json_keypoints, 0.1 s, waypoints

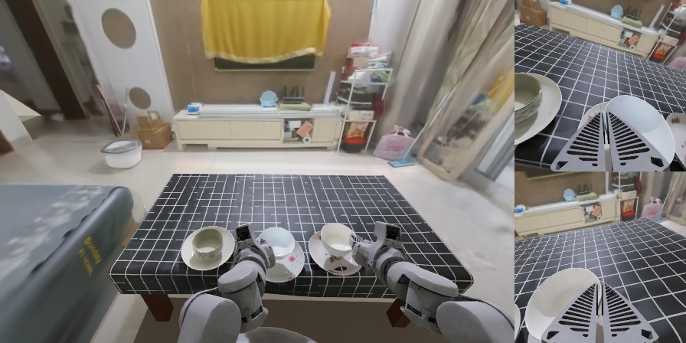R 505 -302 100, 83 -7 -56, -17 -98 -13, 7. L 487 19 99, 79 -10 -61, 10 -95 29, 5. Base. Camera 40 24 675, 84 0 -55, 0 -100 0
{"right": {"points": [405.4, -293.2, 166.9, 507.1, -288.2, 101.9, 502.5, -314.9, 98.4]}, "left": {"points": [392.8, 30.8, 172.1, 488.6, 6.7, 102.7, 486.0, 30.9, 95.5]}, "base": [0.0, 0.0, 0.000]}

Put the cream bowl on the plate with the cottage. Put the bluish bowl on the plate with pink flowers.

{"right": {"points": [406.4, -299.2, 166.4, 507.2, -297.0, 100.6, 503.9, -316.5, 97.9]}, "left": {"points": [395.3, 31.4, 172.0, 490.4, 9.1, 101.6, 488.4, 28.1, 95.8]}, "base": [-0.2, 0.0, 0.000]}
